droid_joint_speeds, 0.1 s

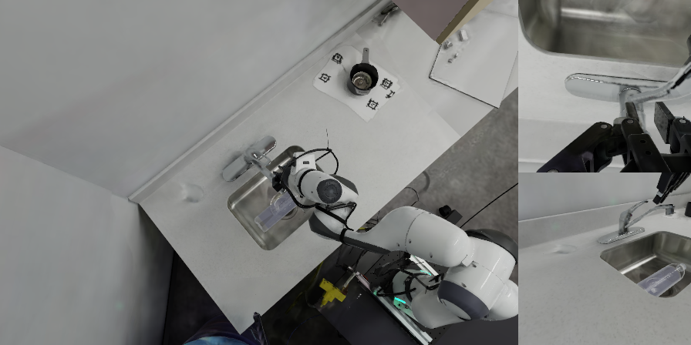R joints -17 7 24 -127 -18 163 19, 654 89 156, 49 2 -87, -6 100 -1, 24. Camera 499 327 1437, 15 -14 -98, -69 -72 0

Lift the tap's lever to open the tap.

[0.06, 0.20, -0.09, 0.14, -0.22, 0.02, 0.15, 0.94]
